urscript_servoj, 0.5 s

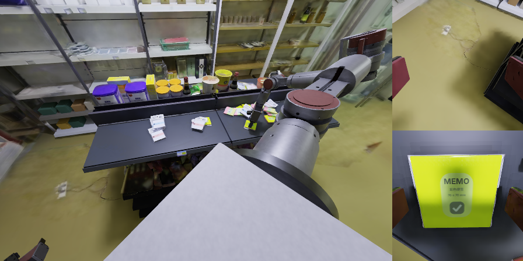R joints -10 -11 -19 -84 96 61 -35, 190 -826 36, 1 0 -100, 27 -96 0, 84. L joints -81 -89 102 -102 16 46 -19, 561 433 -92, 76 3 -65, 3 -100 -1, 84. Torso joints 392. Base. Head -49 49. Camera 38 -43 700, 44 -51 -74, -74 -67 2
servoj([-0.1789, -0.1911, -0.3399, -1.4589, 1.6730, 1.0570, -0.6085]) # right
rq_move(0) # right
servoj([-1.4217, -1.5593, 1.7837, -1.7720, 0.2858, 0.8004, -0.3403]) # left
rq_move(0) # left
set_torso([0.392])
set_base([0.000, 0.000, 0.0000])
set_head([-0.8476, 0.8498])

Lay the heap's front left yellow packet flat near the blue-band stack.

servoj([-0.1873, -0.1722, -0.3584, -1.4441, 1.6763, 1.0471, -0.6186]) # right
set_base([0.000, 0.000, -0.0003])
set_head([-0.8455, 0.8492])
